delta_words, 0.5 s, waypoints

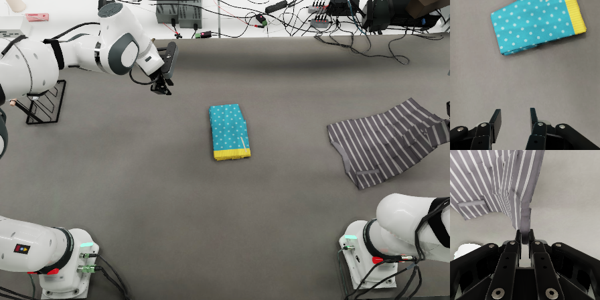R 771 791 432, -2 93 -37, 100 1 -3, 11. L -205 838 609, 25 97 0, -14 4 -99, 40. Camera 1043, 1 92 39, 100 -1 0

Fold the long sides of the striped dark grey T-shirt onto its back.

R right 60 down 59 near 5 tipnear 1 ccw 3 tipright 1 close 11 L right 0 tipaway 0 close 1
